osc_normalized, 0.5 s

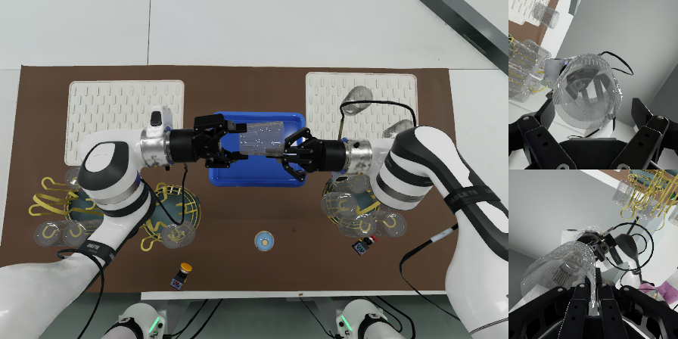R 551 -50 299, 4 100 3, -91 5 -42, 8. L 570 3 329, 5 -100 0, 47 2 88, 88. Camera 449 -1 856, 12 -2 -99, -1 -100 2

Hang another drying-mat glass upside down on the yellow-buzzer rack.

[0.004, 0.002, -0.002, 0.002, 0.003, 0.004, 1.00, 0.066, 0.009, -0.038, -0.001, -0.003, 0.000, -1.00]
